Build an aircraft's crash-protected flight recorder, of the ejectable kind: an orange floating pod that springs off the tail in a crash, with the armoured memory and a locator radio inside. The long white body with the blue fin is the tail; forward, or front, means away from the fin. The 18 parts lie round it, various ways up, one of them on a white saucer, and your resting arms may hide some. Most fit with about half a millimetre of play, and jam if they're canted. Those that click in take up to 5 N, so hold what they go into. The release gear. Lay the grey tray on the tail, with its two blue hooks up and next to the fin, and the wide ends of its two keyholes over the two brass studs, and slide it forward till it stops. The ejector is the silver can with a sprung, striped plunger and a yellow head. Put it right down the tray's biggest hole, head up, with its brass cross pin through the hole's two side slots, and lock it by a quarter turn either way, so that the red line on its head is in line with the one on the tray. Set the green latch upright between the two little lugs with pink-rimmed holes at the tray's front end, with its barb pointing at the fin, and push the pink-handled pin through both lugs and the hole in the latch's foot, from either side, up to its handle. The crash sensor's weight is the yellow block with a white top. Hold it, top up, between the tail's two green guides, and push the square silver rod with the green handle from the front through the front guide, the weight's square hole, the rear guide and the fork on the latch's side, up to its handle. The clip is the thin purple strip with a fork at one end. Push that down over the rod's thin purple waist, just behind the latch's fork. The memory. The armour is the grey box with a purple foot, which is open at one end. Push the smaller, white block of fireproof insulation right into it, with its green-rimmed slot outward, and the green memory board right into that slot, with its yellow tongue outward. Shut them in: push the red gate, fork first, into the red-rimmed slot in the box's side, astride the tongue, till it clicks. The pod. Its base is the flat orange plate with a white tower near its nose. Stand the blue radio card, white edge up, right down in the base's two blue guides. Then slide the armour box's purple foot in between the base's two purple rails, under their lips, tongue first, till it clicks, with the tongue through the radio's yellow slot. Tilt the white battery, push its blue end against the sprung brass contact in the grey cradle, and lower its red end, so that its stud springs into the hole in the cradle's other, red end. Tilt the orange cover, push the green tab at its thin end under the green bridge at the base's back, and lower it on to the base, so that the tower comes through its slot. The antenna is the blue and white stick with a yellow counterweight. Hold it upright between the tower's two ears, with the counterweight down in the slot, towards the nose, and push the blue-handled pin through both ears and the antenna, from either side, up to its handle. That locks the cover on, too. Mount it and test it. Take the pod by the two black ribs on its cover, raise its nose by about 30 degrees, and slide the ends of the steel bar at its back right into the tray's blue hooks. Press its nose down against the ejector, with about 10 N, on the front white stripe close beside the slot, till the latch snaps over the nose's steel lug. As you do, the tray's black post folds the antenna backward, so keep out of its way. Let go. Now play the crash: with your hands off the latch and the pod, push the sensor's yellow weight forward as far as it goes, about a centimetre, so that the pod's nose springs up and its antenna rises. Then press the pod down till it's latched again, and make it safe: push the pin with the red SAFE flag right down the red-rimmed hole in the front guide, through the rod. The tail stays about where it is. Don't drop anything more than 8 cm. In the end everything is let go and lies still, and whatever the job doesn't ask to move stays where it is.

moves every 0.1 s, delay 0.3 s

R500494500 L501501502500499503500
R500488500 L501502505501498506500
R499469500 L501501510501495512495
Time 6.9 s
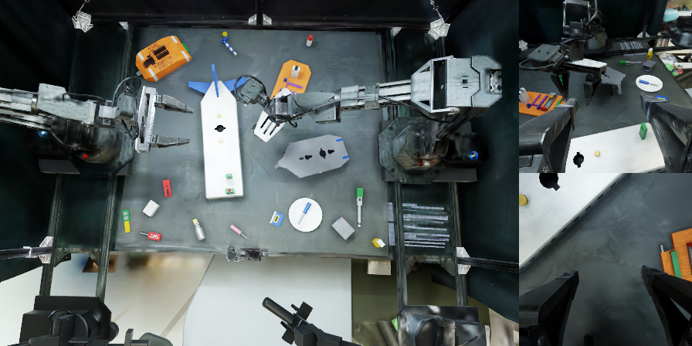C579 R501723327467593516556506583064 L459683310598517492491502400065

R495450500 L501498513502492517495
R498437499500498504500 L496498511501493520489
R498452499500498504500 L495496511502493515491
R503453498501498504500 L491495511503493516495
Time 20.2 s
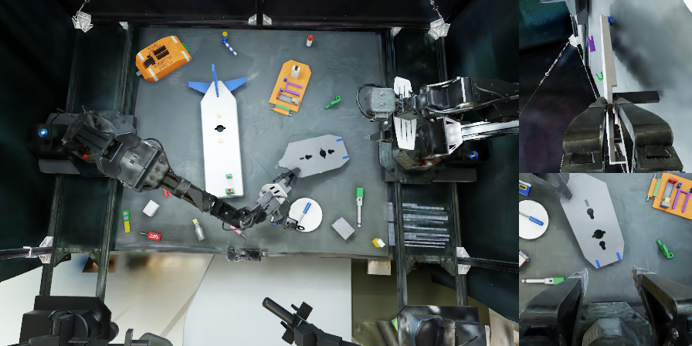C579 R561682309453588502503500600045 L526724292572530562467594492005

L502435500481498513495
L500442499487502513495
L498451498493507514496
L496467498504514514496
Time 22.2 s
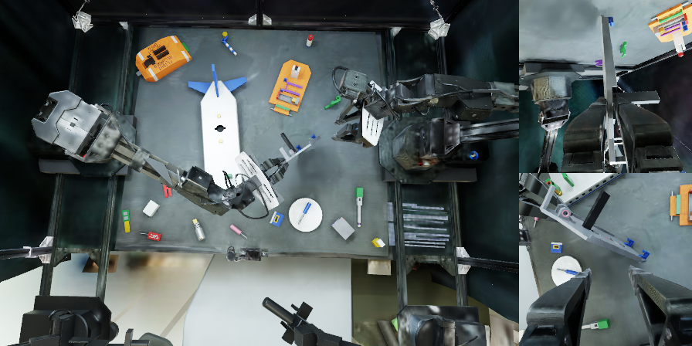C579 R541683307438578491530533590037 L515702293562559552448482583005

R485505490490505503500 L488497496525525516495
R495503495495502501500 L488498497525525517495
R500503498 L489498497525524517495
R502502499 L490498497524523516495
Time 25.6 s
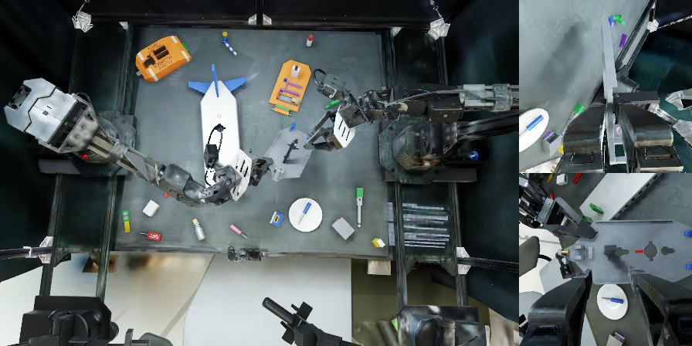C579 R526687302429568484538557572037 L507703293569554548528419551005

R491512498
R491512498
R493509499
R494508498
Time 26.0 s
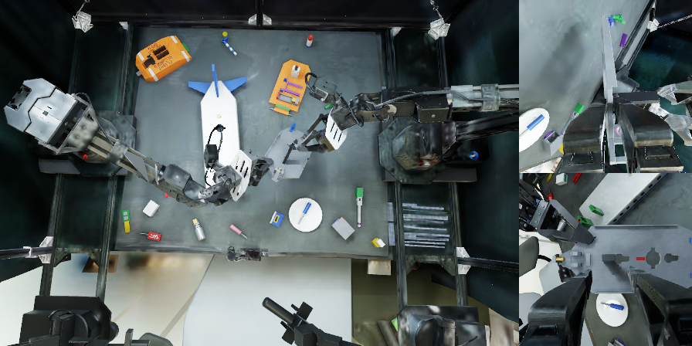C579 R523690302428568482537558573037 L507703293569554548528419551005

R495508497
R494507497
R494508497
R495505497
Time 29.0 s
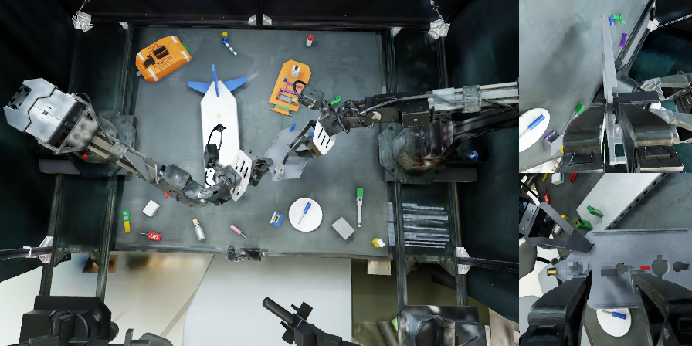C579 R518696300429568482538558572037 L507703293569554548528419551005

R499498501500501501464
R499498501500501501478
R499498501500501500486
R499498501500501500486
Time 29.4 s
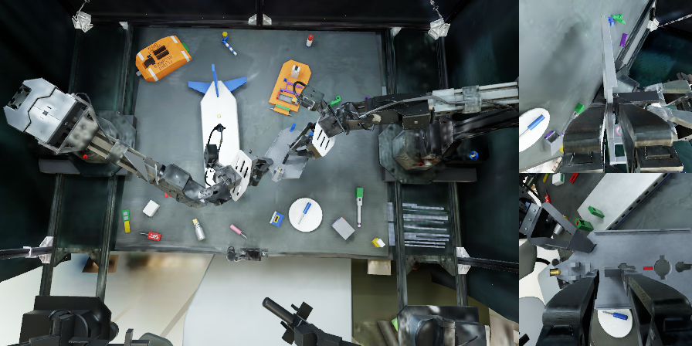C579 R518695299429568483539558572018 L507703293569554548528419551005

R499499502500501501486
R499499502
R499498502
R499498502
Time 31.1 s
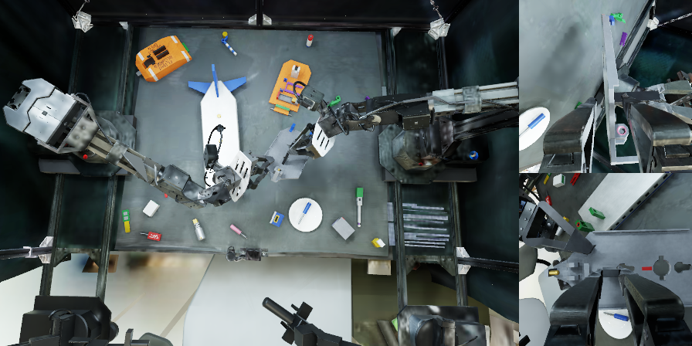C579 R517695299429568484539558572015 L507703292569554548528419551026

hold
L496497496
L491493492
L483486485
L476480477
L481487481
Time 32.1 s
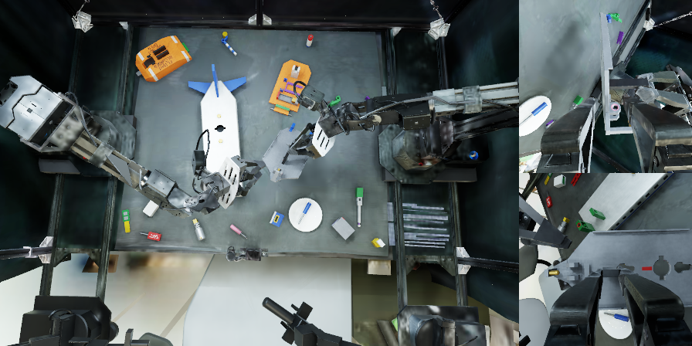C579 R517695299428568484539558572015 L501697288569554549527419552027

L497502499
L497502499
L497502499
R501503502503497499490 L496496499498499499500
R501504505506494498490 L495491499495497497500
R502505514513487497490 L492480500487491491500
R502507521519482496490 L489471499480486487500
R501506526521477496490 L486466499475482485500
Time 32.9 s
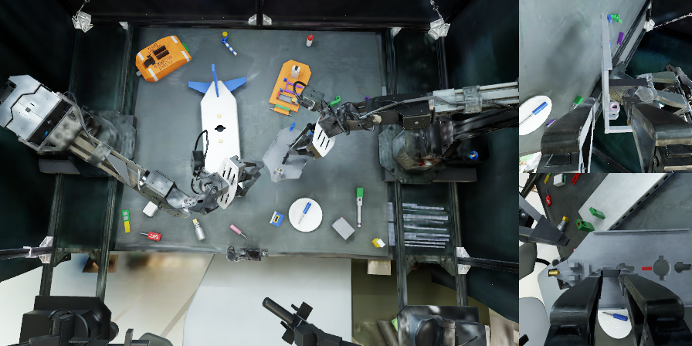C579 R518695299429568483537557574015 L500696288569554549526419553027

R502505527522475496490 L485466498472481484500
R503504528521473496490 L484469497471480485500
R505504527520472496490 L483472498471480486500
R506502528519471496490 L482474499471479486500
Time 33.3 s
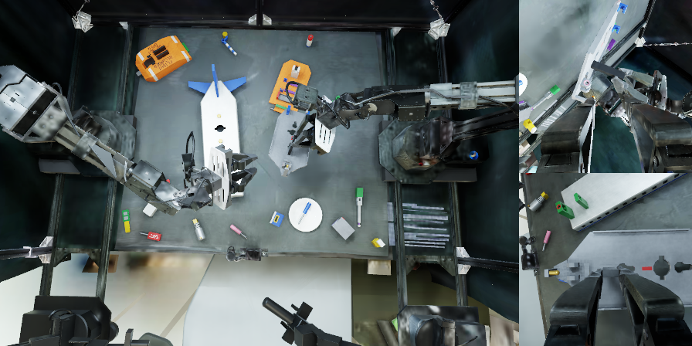C579 R520698306437576483518535592015 L496687290567556549502433575027

R507502528517471496490 L481476499471479486500
R509501528516469496490 L480479499472479488500
R510500527514469497490 L479481498472478489500
R504499526511473497490 L478483499471477489500
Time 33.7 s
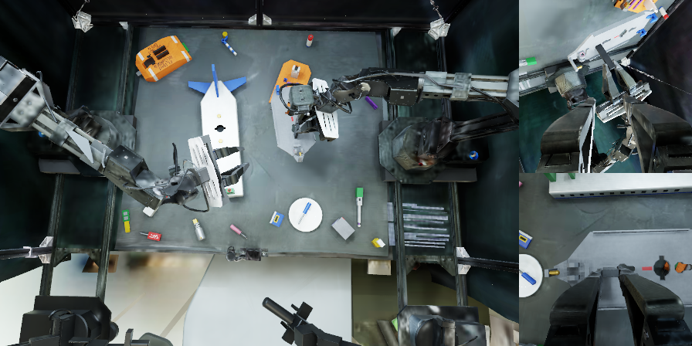C579 R524700316447583482483510598015 L490677292564561546469466589027

R498499524509477497490 L477485499471477489500
R475500517505492497490 L476487500471477490500
R454501511503505498490 L476490501471476491500
R436502500500513500490 L475493502471475493500
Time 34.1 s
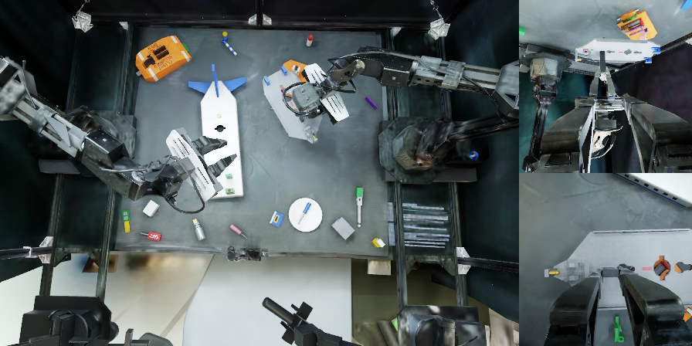C579 R527701324457588480451496587015 L483671294560567542444498583027

R428504491499517501490 L475495503471475493500
R426505483498518503490 L474497505472474494500
R427505479498517505490 L473501505472473495500
R429506473497516506490 L472506506473473497500
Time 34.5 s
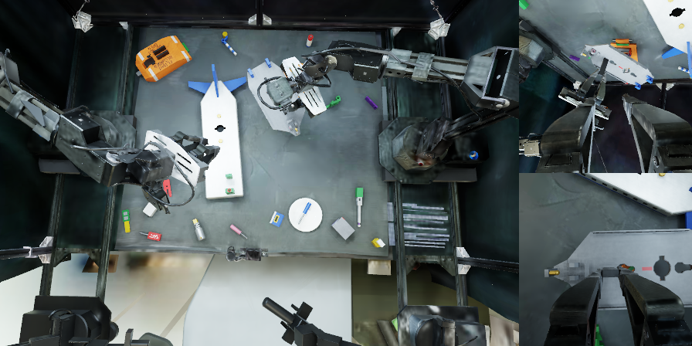C579 R512702329460590485454495589015 L473666295556576533422535552027

R430506469496515507490 L472509506473473497500
R438507466496513508490 L471511506473472498500
R445508466495512508490 L471512506474472498500
R462511475497507506490 L471514506474471499500
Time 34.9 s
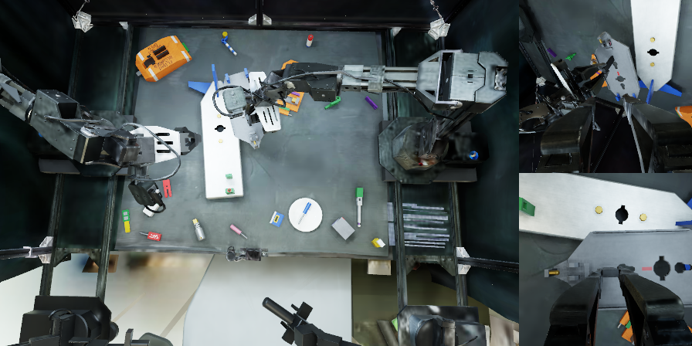C579 R488707322454589492477497597015 L463664298552582524415552508027

R476512484499503505490 L471516506475471500500
R487506494500501504490 L472518507475470500500
R492501498500501503490 L473519506476470500500
R495497500 L475521507476470500500
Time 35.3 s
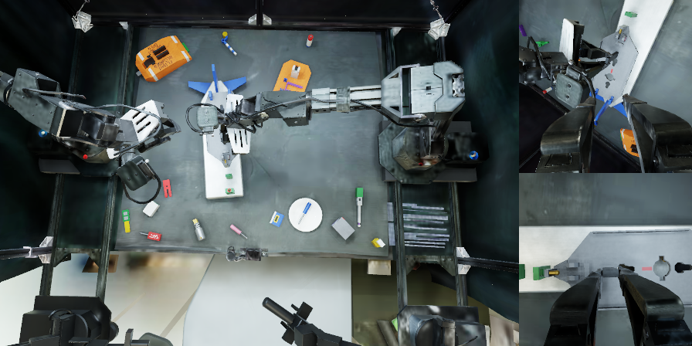C579 R472713312448585494490501599015 L452666301549586513422550461027

R497495500 L476522508477470500500
R497495499 L478524510478468500500
R497495499 L480525511478468501500
R497494499 L483526510480470501500
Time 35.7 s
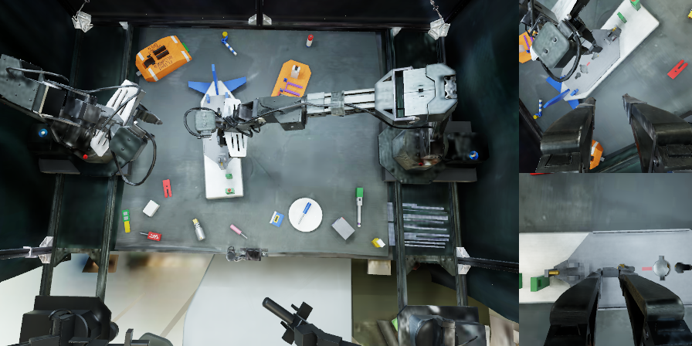C579 R470716312447585495491500600015 L441670305547588504446533422027

R497494499 L486527511482471500500
R497494499 L492522506488480501500
R497494499 L497517503493488501500
R497494499 L501512500497495502500
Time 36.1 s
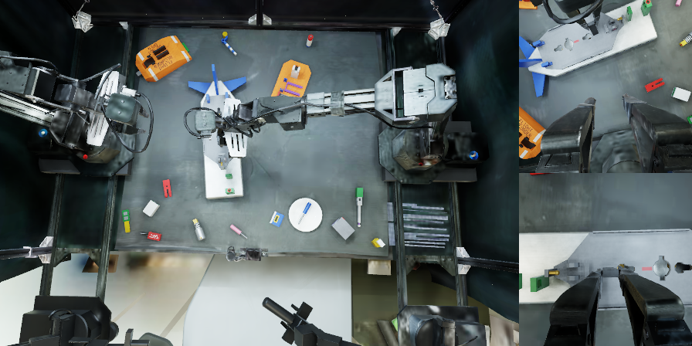C579 R470716312447585495491500600015 L433676310548588500482510402027

R497494499 L503509499498498502500
R498495499 L504508498499499503500
R499496499 L504507498499499503500
R499496499 L504507498
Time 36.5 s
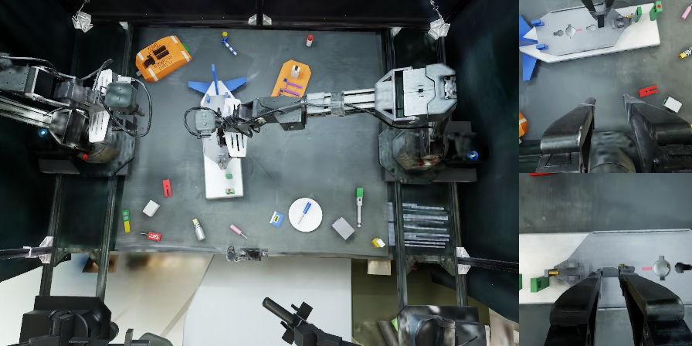C579 R470716312447584495491500600015 L430680312549587499495502400027

R499497499 L504507498
R499497499 L504507498
R499497499 L504507498
R500497500 L504507498
R500497500 L504507498
R500497500 L504507498
R500497500 L504507498
R500497500 L504507498
R500497500 L503506499
R500497500 L502505499
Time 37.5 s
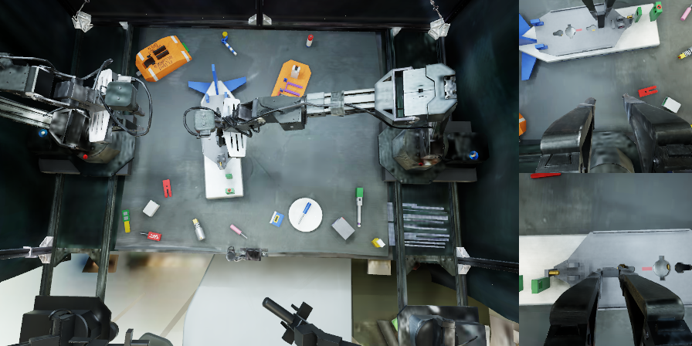C579 R469715312446584495491500600015 L431680312549587499496501400027

R500497500 L501503499
hold
hold
hold
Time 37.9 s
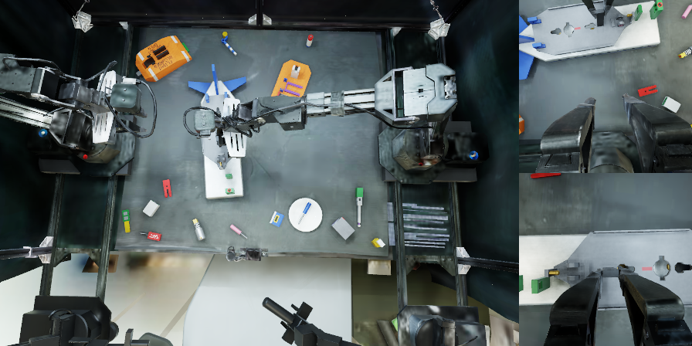C579 R469715312446584495491500600015 L431681311547588499496501400027

hold
hold
hold
hold
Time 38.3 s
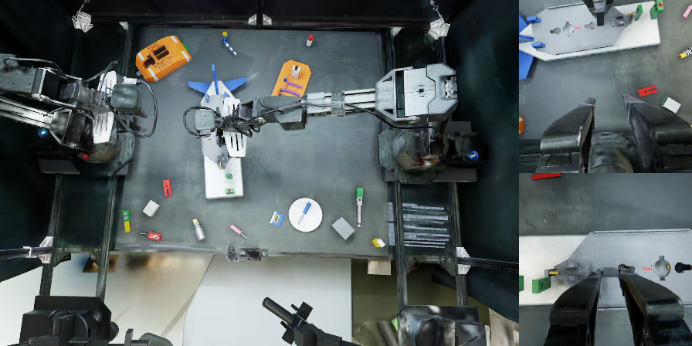C579 R469715312446584495491500600015 L431681311547588499497501400027

hold
R500503500
R500505500
R500507500
R500510500
R501514500
R502516499501500499490
R503516499
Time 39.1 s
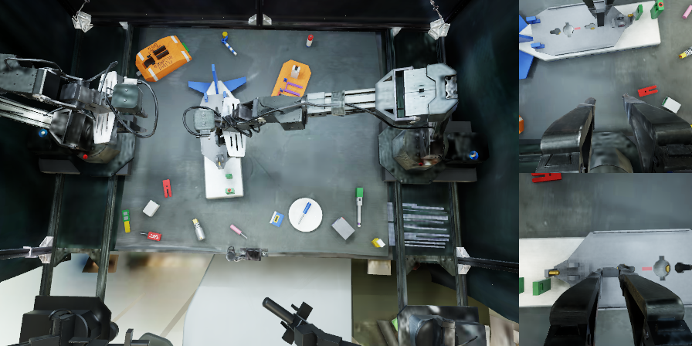C579 R469714312445583495491500600015 L431682311547588499497501400027

R505517499500500497490
R505516500500500497490
R505516501500500497490
R505515501500500497490
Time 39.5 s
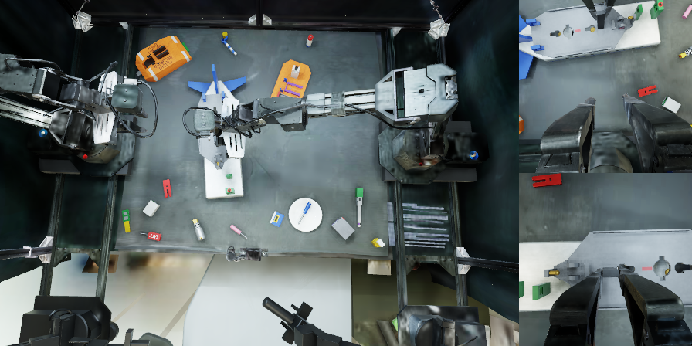C579 R468714311443582496491499600015 L431682311547588499497501400027

R504514501500500497490
R505515501500500496490
R505515501500500496490
R504514501500500497490
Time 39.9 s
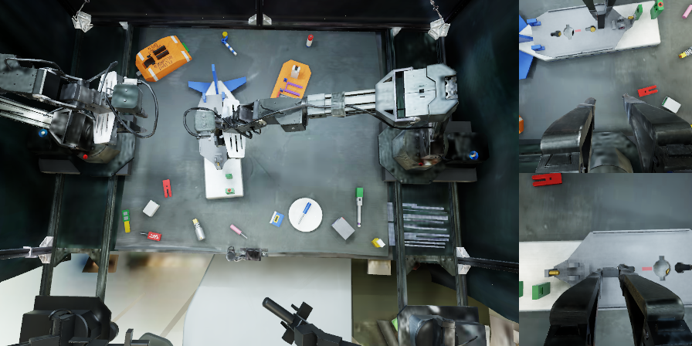C579 R468714311443582496491499600015 L431682311547588499497501400027

R503513501
R503514501
R504513501
R504514501500500497490
R504514501500500497490
R504514501500500497490
R504514501500500497490
R504514501500500497490
R504513501
R503511501
R502507501
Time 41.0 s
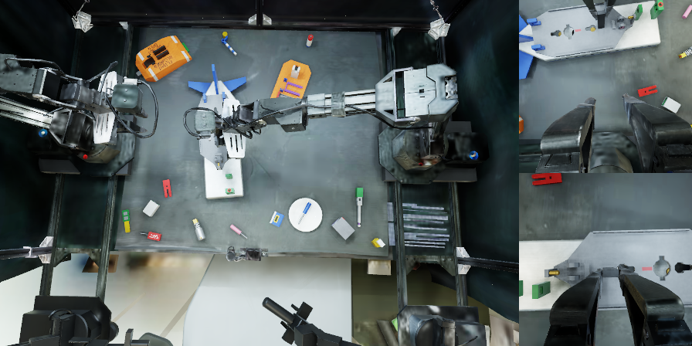C579 R468715311443582496491499600015 L431682311547588499497501400027

R501505501
R501505501
R501505501
R501505501
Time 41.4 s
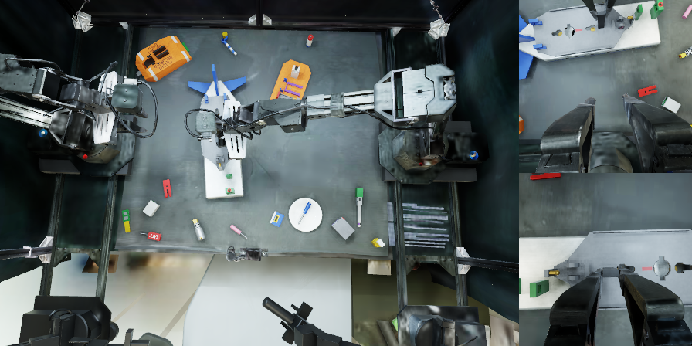C579 R469717311444583496491499600015 L431682311547588499497501400027

R501505501
R501505501
R501505501
R501505501
R501503501
R501502501
R501501501
R500501501
hold
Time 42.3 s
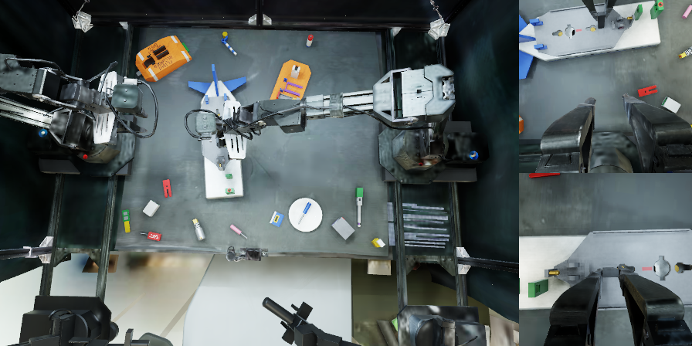C579 R469717311445583496491500600015 L431682311547588499497501400027

R500503501
R501504500499500499490
R500504501
R500502501
hold
R499499502
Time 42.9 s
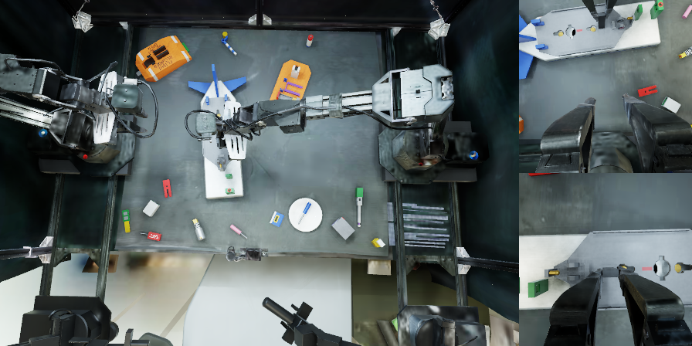C579 R469719311445584495491500600015 L431682311547588499497501400027

R499499502
R499499502
R499498502
R499498502
R499498502
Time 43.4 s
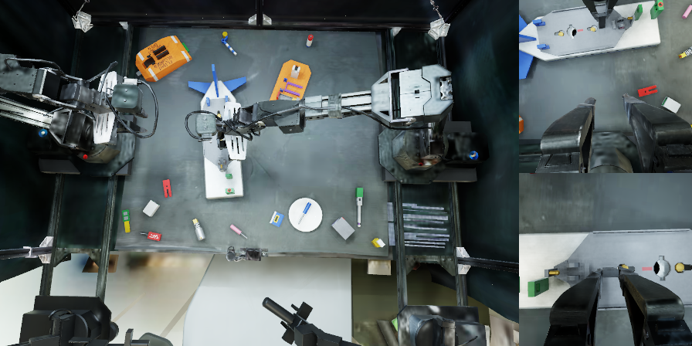C579 R470719311446584495491501600015 L431682311547588499497501400027

R499498501
R499498501
R499499501
R499499501
R499498500
R499498500
hold
R499498500
R499498500
R499498500
R499498500
R499498500
R499498500
R499498500
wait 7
R499501500
R499502500
R499503500
R500505500
R500508500
R501509500
R502510500
R503511500
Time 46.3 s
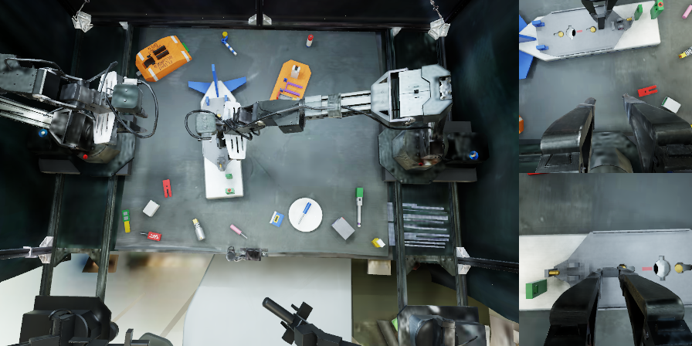C579 R469719311445584495491501600015 L431682311547588499497501400027

R503513500
R504515500
R506517500
R507520500501500496490
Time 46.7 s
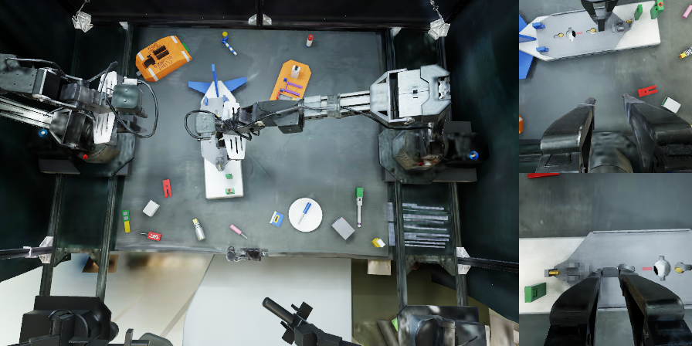C579 R468720311444583495491500600015 L431682311547588499497501400027

R509524500501501495490
R510523499501501495490
R511526499501501495490
R512527498500500495490
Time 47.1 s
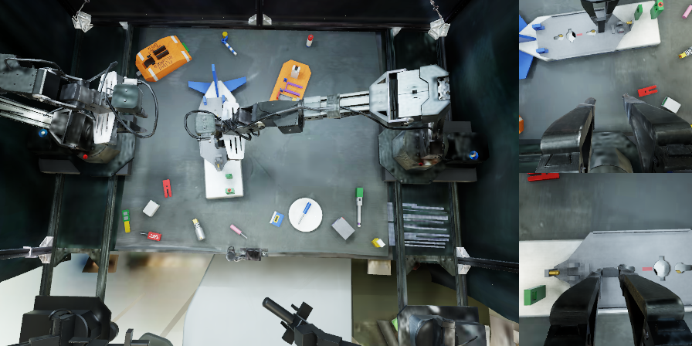C579 R467719311443582495491500600015 L431682311547588499497501400027

R514530498500500494490
R500500500500500500490
hold
R502503500
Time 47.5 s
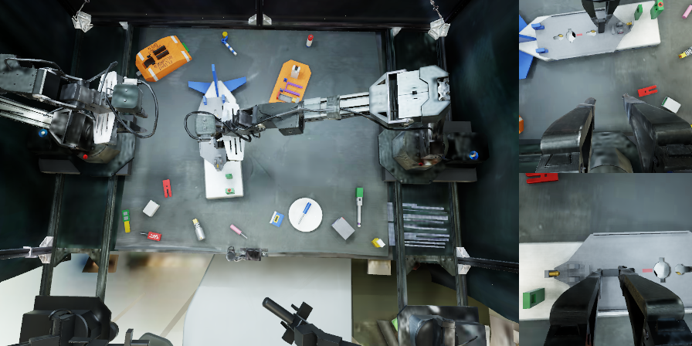C579 R467720311441581496492498600015 L431682311547588499497501400027

R501503500
R501503500
R501503500
R501503500
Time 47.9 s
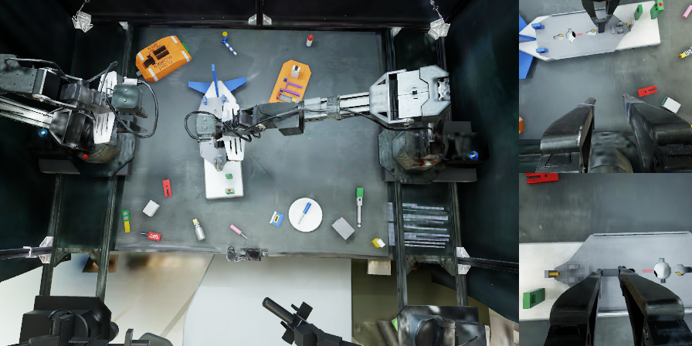C579 R467720311441581496492499600015 L431682311547588499497501400027

R501503500
R501503500
R501503500
R501503500
R501503500
R501503500
R501503500
R501503500
R501503500
R501502500
R501502500
R501502500
R501502500
R501502500
R501502500
R501501500
R501499500
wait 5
R501500500
R502499501499500501490
R505499501
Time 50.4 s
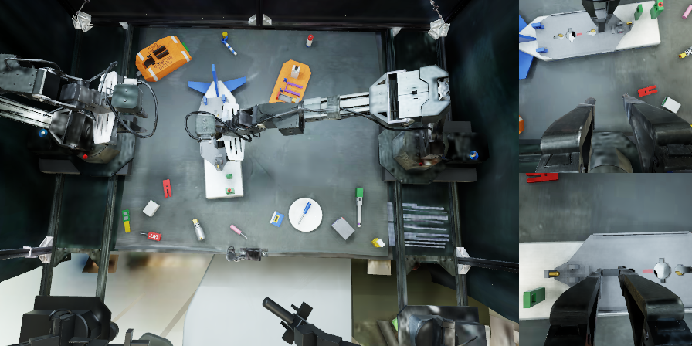C579 R467720311442581496492499600015 L431682311547588499497501400027

R508498501498500502490
R508498501
R507497501
R506498500
R504497501
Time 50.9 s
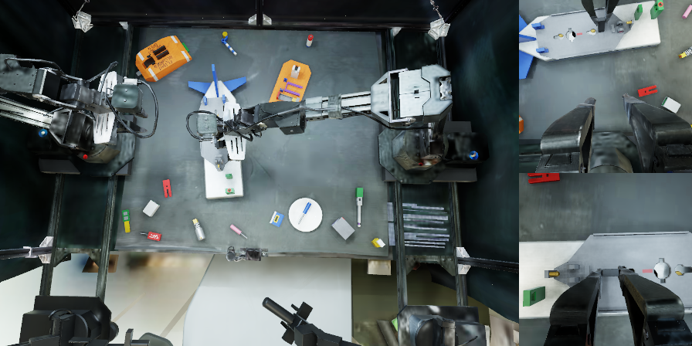C579 R468720311441580495491499600015 L431682311547588499497501400027

R504498500
R504498500
R504498500
R503497500
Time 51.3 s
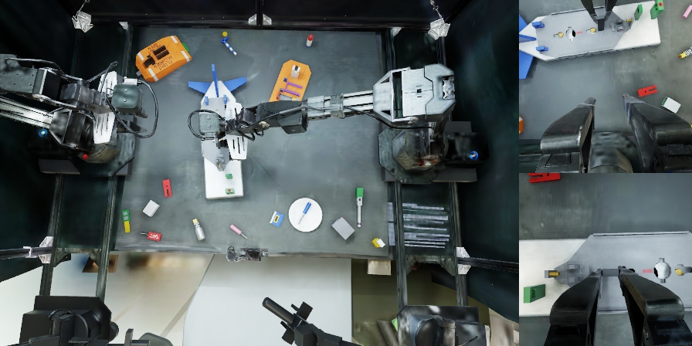C579 R468720311440580495491500600015 L431682311547588499497501400027

R503497500
R503498500
R503499500
R502497500
R500495500
R500496500
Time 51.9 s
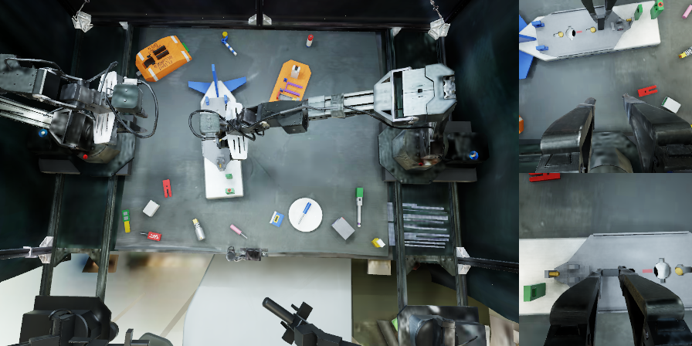C579 R469720311441580495491500600015 L431682311547588499497501400027

R500496500
R500495500
R500497500
R500496500
R500497500
R500497500
R501497500
R500496500
R500496500
R500496501
R500496501
R500496501
R500496500
R500496500
R500496500
R500496500
R500496500
R500496500
R500496500
R500496500
R500497500
R500497500
R500497500
R500497500
R500497500
R500497501
R500497500
R500497500
R500497500
R500497500
R500497500
R500497500
R500497500
R500497500
R500499500
R500500500
R500502500
R500504500
R501506500
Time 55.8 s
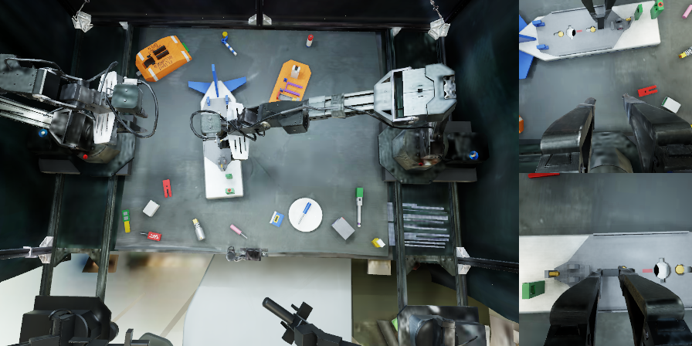C579 R470720311441580495491500600015 L431682311547588499497501400027

R501508500
R502510500
R502511500500500498490
R503513500
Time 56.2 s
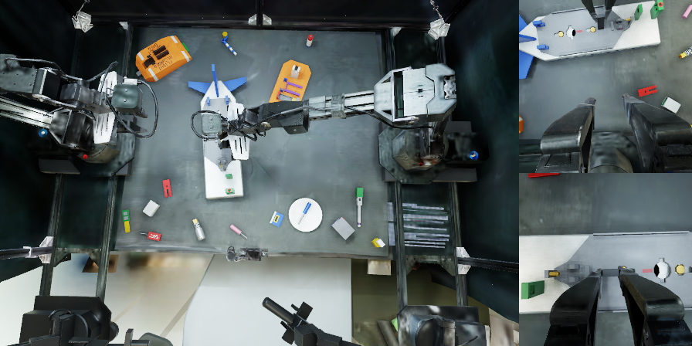C579 R470721311440580495491500600015 L431682311547588499497501400027

R504515499500501496490
R505518499499501494490
R505522498498499492490
R503525499497498492490
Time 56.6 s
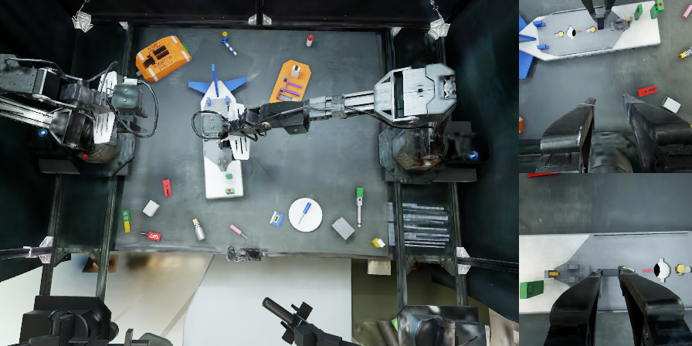C579 R470722311440580495491500600015 L431682311547588499497501400027

R503528499498499492490
R505531500501502493490
R505529499502502494490
R508531499501501494490
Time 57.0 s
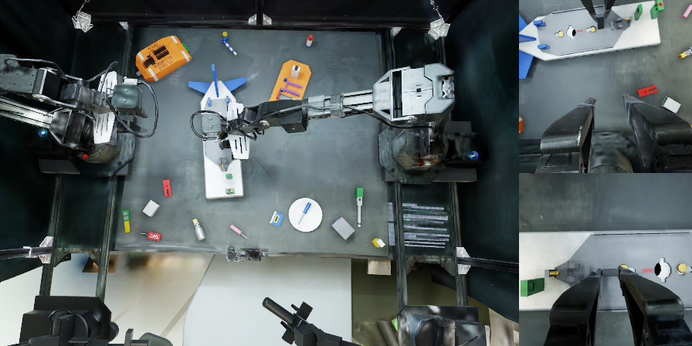C579 R470722311442581493490502599015 L431682311547588499497501400027

R509532499500500495490
R512534499500500494490
R500500500500500500490
hold
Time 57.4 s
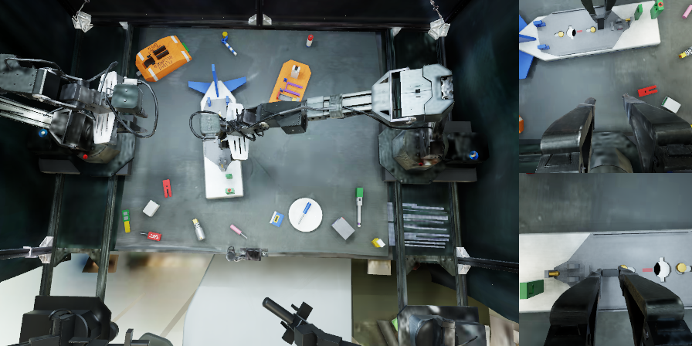C579 R470722311442582495492501600015 L431682311547588499497501400027

R501504500
R500505500
R500505500
R500505500
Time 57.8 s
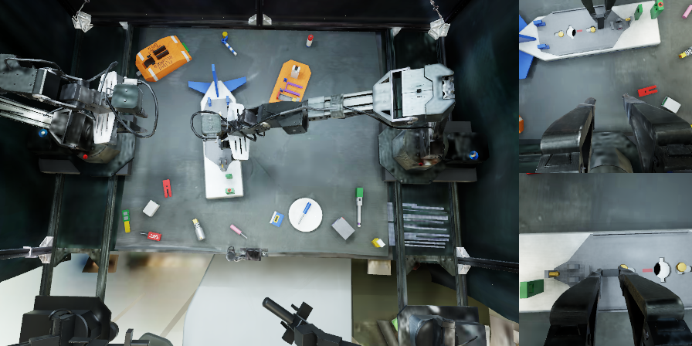C579 R470722311442581495492501600015 L431682311547588499497501400027

R500505499
R500505500
R500505500
R500505500
R500504500
R500504500
R500504500
R500501500
R501498500
R500495499
R500493499
R500494499
R500494500
R500493500
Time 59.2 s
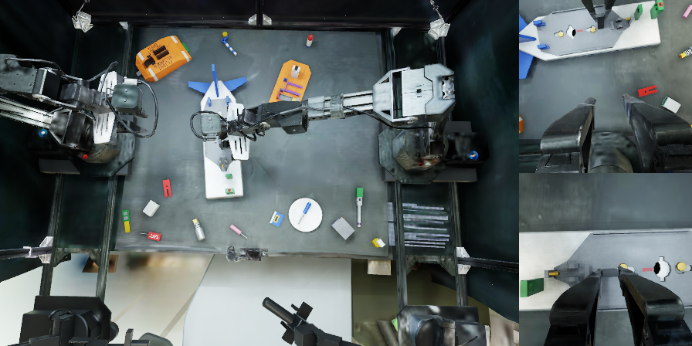C579 R470722311443582495491500600015 L431682311547588499497501400027

R500494500
R499493500
R500494500
R500494500
R500494500
R500494500
R500494499
R500494500
R499494500
R499494500
R498494500
R497494500
R496493500
R496493500
